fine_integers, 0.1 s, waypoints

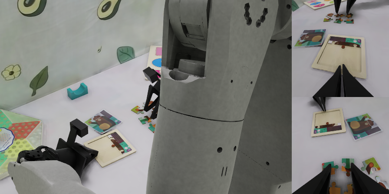R 402 -10 39, 10 73 -68, 97 -21 -8, 38. L 382 206 17, 12 -89 -45, -99 -13 -1, 3. Camera -329 611 823, 61 -51 -61, -64 -77 0
40216,-1019,3927,-19410,-15127,-7749,3773,38228,20632,1734,16539,-14706,10331,336

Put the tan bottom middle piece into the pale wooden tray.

39015,-5531,3442,-19626,-14855,-7815,3894,38228,20631,1738,16647,-14629,10212,293
